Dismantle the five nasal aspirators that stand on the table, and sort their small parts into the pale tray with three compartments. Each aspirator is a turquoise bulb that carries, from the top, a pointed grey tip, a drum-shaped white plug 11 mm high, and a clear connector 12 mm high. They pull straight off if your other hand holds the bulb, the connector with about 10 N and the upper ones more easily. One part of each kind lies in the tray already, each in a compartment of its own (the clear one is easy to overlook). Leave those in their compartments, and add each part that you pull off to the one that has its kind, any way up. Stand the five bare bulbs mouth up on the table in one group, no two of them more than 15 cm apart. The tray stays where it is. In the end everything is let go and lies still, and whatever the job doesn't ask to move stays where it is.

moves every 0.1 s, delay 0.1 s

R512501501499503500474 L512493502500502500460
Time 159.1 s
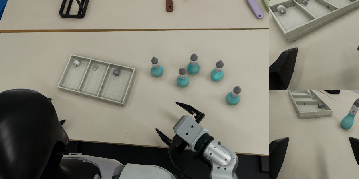C566 R490674300429523566565486575082e511651226 L407682312574542553559498419082e381656242

R525502502497507500474 L525486505500504500460
R547502505495513501486 L546474509501507499465
R561503506494518501500 L560466512501510499484
R571504507493521501500 L567461512501511499494
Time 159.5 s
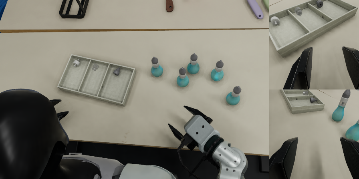C566 R500675300435526572572489569057e513650226 L417677314576541550555499417037e381656246

R574503507493521501500 L569463509500511499500
R575502507493521502500 L568466508499511499500
R576503506493522503500 L568468507498511500500
R564507508494520503500 L562473505497510500500
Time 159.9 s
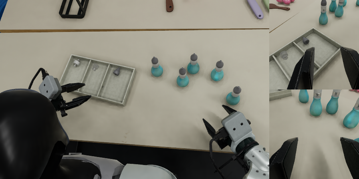C566 R524677302453532582586496551057e517648230 L441662319583537542544501410033e383658263

R553512509494518503500 L555478504497509501500
R530514509496511502500 L538487502497507502500
R514514508498505500500 L526491503498505502500
R503511504 L512498502498502502500
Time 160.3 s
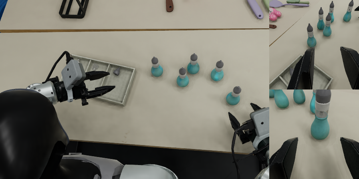C566 R540681305467535588594501535057e520649237 L458653320587537532535499406033e394658282

R502505501 L507497502
R502501500 L502498502
L502496502
L502496502
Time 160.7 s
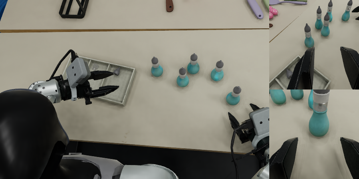C566 R540683305468536587594502534057e520650238 L460654320587539530534497406033e396658284

R501498501 L502496502
R501498500 L502497502
L501498501
hold
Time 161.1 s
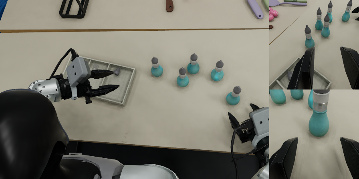C566 R540683305468536587594502534057e520650239 L461653321587539530533499406033e396657285

hold
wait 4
R496503510
R493507519
R490510523
